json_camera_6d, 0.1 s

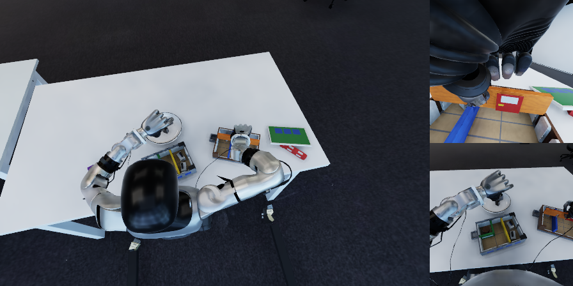R 98 -24 883, 0 40 92, -17 90 -40, 8, tips -9 -86 129, -10 -106 128, 0 -81 80, 14 -82 76, 29 -85 72. L -192 -83 820, 27 -22 94, 70 -62 -35, 35, tips -8 69 135, -11 116 133, 0 80 80, 14 84 74, 31 84 74. Camera 831, 0 -50 -87
{"right": {"position": [0.098, -0.024, 0.883], "rotation": [0.986, 0.151, -0.068, -0.166, 0.903, -0.396], "gripper": 0.008, "thumb": [-0.009, -0.086, 0.129], "index": [-0.010, -0.106, 0.128], "middle": [0.000, -0.081, 0.080], "ring": [0.014, -0.082, 0.076], "little": [0.029, -0.085, 0.072]}, "left": {"position": [-0.192, -0.083, 0.820], "rotation": [-0.657, -0.754, 0.016, 0.703, -0.620, -0.348], "gripper": 0.035, "thumb": [-0.008, 0.069, 0.135], "index": [-0.011, 0.116, 0.133], "middle": [0.000, 0.080, 0.080], "ring": [0.014, 0.084, 0.074], "little": [0.031, 0.084, 0.074]}}

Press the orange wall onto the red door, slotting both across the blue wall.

{"right": {"position": [0.098, -0.019, 0.890], "rotation": [0.985, 0.159, -0.065, -0.172, 0.899, -0.403], "gripper": 0.000, "thumb": [-0.009, -0.086, 0.129], "index": [-0.010, -0.106, 0.128], "middle": [0.000, -0.081, 0.080], "ring": [0.014, -0.082, 0.076], "little": [0.029, -0.085, 0.072]}, "left": {"position": [-0.192, -0.083, 0.820], "rotation": [-0.656, -0.755, 0.017, 0.703, -0.619, -0.349], "gripper": 0.039, "thumb": [-0.008, 0.069, 0.135], "index": [-0.011, 0.116, 0.133], "middle": [0.000, 0.080, 0.079], "ring": [0.014, 0.084, 0.074], "little": [0.031, 0.084, 0.074]}}
